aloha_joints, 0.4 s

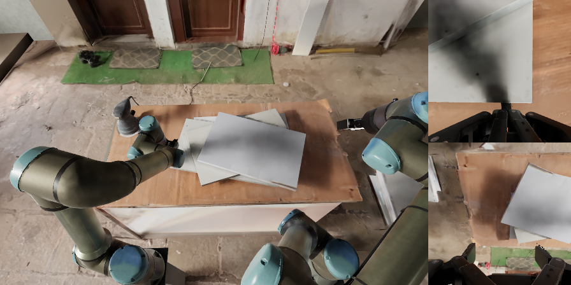R joints 45 -127 110 -96 -71 -40, 373 -416 441, 49 -3 -87, 2 100 -2, 88. L joints 71 -73 121 -139 -96 -96, 497 296 30, -3 -10 -99, -98 22 0, 0. Camera -90 46 1075, 55 1 -83, -2 -100 -3
[1.245, -1.278, 2.109, -2.423, -1.671, -1.667, 0.00, 0.777, -2.223, 1.914, -1.671, -1.240, -0.693, 1.00]

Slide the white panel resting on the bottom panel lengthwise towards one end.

[1.198, -1.306, 2.158, -2.460, -1.673, -1.745, 0.00, 0.777, -2.223, 1.914, -1.671, -1.240, -0.693, 1.00]
